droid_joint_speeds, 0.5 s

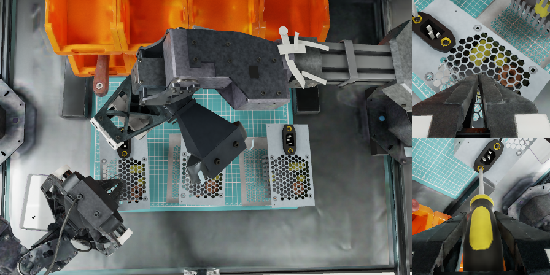R joints 4 28 -46 0 87 -127, -39 86 292, -2 34 -94, -65 71 27, 25. L joints -46 3 24 44 75 -104, -138 145 166, 53 -41 -74, -72 -68 -14, 0. Camera -161 1 806, 16 -2 -99, -2 -100 2

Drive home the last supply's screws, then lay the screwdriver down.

[0.00, -0.01, 0.03, 0.00, -0.02, 0.00, 1.00, 0.00, 0.00, 0.00, 0.00, 0.00, 0.00, 1.00]
